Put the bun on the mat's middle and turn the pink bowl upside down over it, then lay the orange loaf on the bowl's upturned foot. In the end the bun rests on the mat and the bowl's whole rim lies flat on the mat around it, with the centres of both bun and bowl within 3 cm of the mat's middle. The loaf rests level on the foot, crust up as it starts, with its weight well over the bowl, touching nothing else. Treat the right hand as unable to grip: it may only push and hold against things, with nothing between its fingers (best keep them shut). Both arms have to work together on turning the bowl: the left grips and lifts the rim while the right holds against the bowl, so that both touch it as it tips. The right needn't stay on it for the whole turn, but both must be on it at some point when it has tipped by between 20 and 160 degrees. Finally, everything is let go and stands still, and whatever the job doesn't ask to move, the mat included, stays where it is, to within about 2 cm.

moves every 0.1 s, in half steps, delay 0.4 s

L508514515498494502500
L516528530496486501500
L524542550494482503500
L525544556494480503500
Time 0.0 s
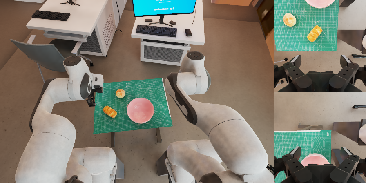C559 R562702358502600497506497400085e566616242 L435699354501600501508501400085e441615236

L524538550496480503500
L524538546496480503500
L524540548496480503500
L523542552496480503500
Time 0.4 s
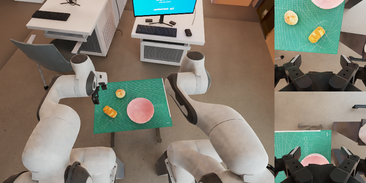C559 R562702358502600497506497400085e566616242 L438705361499600498518498402085e442612245

L525544554496480503500
L523542552495480505500
L524540550495480505500
L523542552495480505500
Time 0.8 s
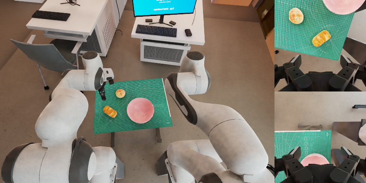C559 R562702358502600497506497400085e566616242 L444714370497600494533495406085e443608261

L521542551495480505500
L521542551495480505500
L523542552495480507500
L523542552495480507500
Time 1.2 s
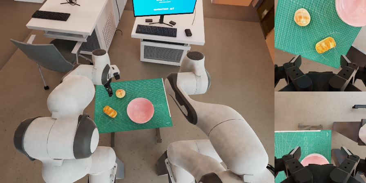C559 R562702358502600497506497400085e566616242 L449723380495599490547494412085e443608279

L526542550495482507500
L523542552495480505500
L523540552495480507500
L524540550495482507500
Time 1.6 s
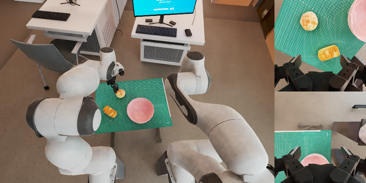C559 R562702358502600497506497400085e566616242 L454732391493599486560493421085e442612295

L524542550495480507500
L522544549495478507500
L520544549495480507500
L512524530497490506500
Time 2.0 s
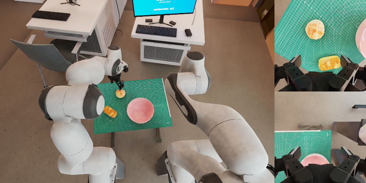C559 R562702358502600497506497400085e566616242 L459741401491598482572494431085e443619311

L506524515499490506500
L499528506499486506500
L503540508497488506500
L505536511497490504500
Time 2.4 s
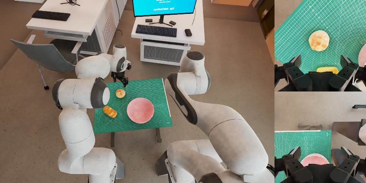C559 R562702358502600497506497400085e566616242 L464750410489597477581495442085e445628323

L503520510499492504500
L497512504499494504500
L498516498
L498518498498496502500
